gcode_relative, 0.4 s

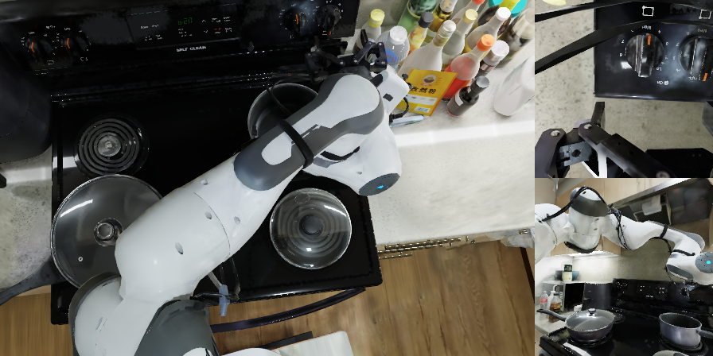R 695 -465 267, 95 -15 -26, 14 99 -5, 87. Camera 249 -195 1044, 25 -7 -96, -27 -96 0

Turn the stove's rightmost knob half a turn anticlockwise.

M2
